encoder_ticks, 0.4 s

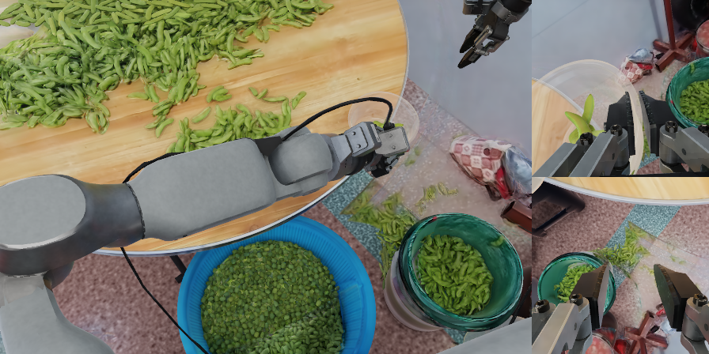R joints 63 50 -138 47 73 -9 -74, 583 -486 142, 11 18 -98, 85 -53 0, 39. L joints 152 81 -102 -89 -68 14 4, 458 -308 89, 19 -80 -57, -95 0 -31, 8. Camera 111 80 830, 44 -15 -89, -31 -95 0
2765,2613,479,2580,2879,1947,1204,39,3772,2971,893,1034,1269,2208,2097,8

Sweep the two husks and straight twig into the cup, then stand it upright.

2764,2613,481,2580,2880,1947,1204,40,3768,2947,907,1113,1291,2158,2184,0
